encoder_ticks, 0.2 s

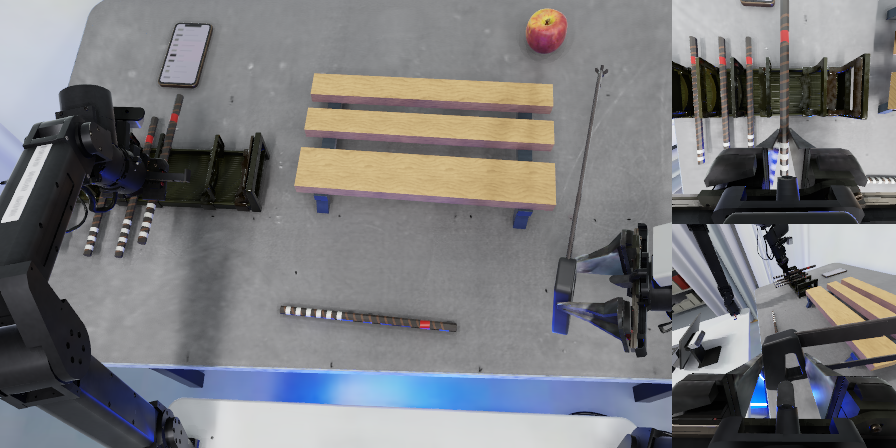R joints -20 83 52 -80 -62 -99, 216 -216 165, 13 88 -45, 94 -26 -24, 56. L joints 13 100 78 -51 4 15, 380 371 110, 28 -2 -96, -4 -100 0, 12. Camera -16 0 863, 41 10 -91, 5 -99 -9
1819,2992,2640,1140,1347,921,56,2198,3189,2934,1470,2098,2216,12

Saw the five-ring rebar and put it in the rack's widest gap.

1819,2992,2639,1140,1347,921,16,2198,3187,2938,1471,2097,2220,0
